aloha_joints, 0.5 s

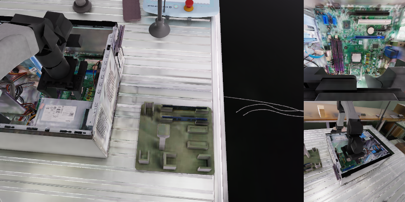R joints 27 121 101 -67 -1 -8, 334 166 66, 3 3 -100, 57 -82 -1, 69. Camera 255 -239 676, 34 30 -89, 64 -77 -2
[0.472, 2.110, 1.754, -1.173, -0.011, -0.135, 0.93]

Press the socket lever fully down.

[0.474, 2.115, 1.718, -1.165, -0.002, -0.134, 0.90]
